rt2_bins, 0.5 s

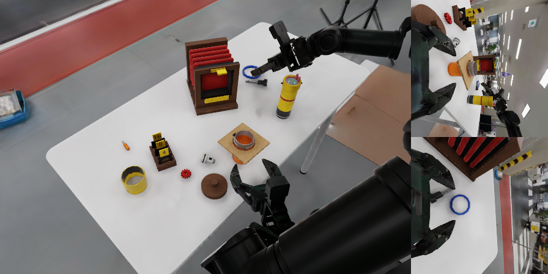R 620 -303 34, 70 -7 -71, -9 -100 0, 92. L 347 84 50, 84 -52 -14, -53 -85 -2, 83. Camera 73 535 789, 45 -44 -77, -70 -71 0

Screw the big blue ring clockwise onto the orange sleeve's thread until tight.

0 128 128 128 128 128 128 2 133 125 127 126 129 128 32
